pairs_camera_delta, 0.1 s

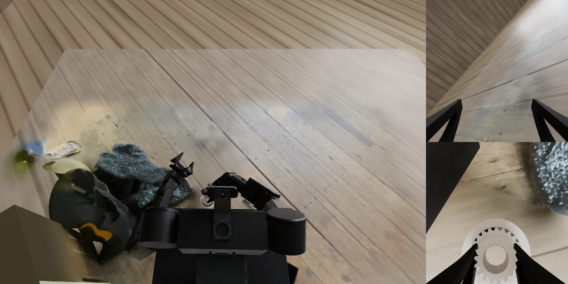R -34 341 1393, -57 64 51, -39 -76 52, 41. L -144 94 1284, 46 -72 51, 64 67 38, 81. Camera 1442, -2 -53 -85

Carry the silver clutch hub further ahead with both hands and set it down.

R: position x=+6 y=-53 z=-25 rotation rx=+1.2 ry=+0.0 rz=+9.4 grip=-41 | L: position x=+15 y=+16 z=+22 rotation rx=+9.0 ry=-1.6 rz=+18.5 grip=-7
